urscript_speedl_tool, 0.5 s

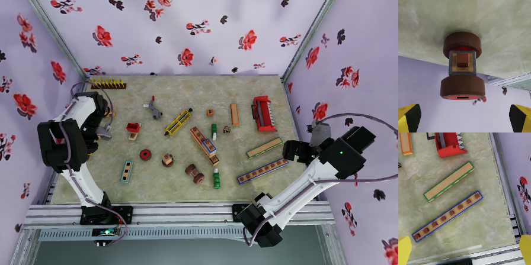R 361 632 279, 9 85 52, 99 0 -17, 93. L -479 813 384, -54 75 -38, 55 -2 -84, 77. Camera 912, 2 88 48, 100 -2 0

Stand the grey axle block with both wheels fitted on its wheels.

speedl(in_tool([0.000, 0.000, 0.000, 0.00, 0.00, 0.00]), a=5) # right
rq_move(0) # right
speedl(in_tool([0.000, -0.001, 0.000, 0.00, 0.00, 0.00]), a=5) # left
rq_move(42) # left
